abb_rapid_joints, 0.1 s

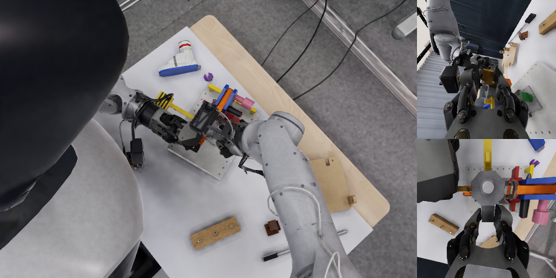R joints -21 -59 -6 -85 -48 -42 32, 343 -11 141, -14 46 -88, 95 31 2, 28. L joints 71 -53 -24 -79 134 36 33, 274 11 193, 29 -96 3, -21 -10 -97, 25. Camera 142 -192 1115, 17 20 -96, 76 -65 0
T_ROB_R: MoveAbsJ [-20.8,-59.4,-6.2,-84.5,-47.5,-42.0,32.2], vmax, fine, tool0;
T_ROB_R: g_MoveTo 28.1;
T_ROB_L: MoveAbsJ [71.5,-52.7,-23.7,-78.9,133.9,35.8,33.2], vmax, fine, tool0;
T_ROB_L: g_MoveTo 24.9;

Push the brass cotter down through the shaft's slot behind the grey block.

T_ROB_R: MoveAbsJ [-20.8,-59.4,-6.0,-84.4,-47.8,-41.7,32.0], vmax, fine, tool0;
T_ROB_R: g_MoveTo 0.0;
T_ROB_L: MoveAbsJ [71.6,-52.4,-23.5,-79.6,135.3,35.5,31.8], vmax, fine, tool0;
T_ROB_L: g_MoveTo 0.0;
